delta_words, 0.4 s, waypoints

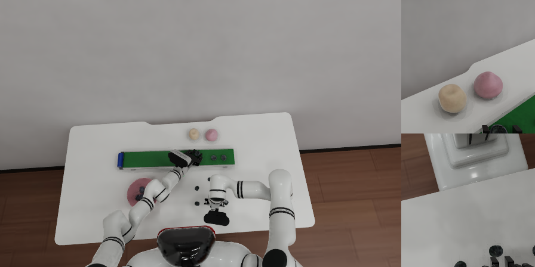R 47 1241 183, -1 100 -1, -99 0 13, 13. L -34 1239 427, 44 58 68, 85 -1 -53, 36. Camera 1296, -1 92 40, 100 1 0

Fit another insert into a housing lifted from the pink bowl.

R right 0 open 1 L left 7 up 21 near 11 tipaway 0 close 1
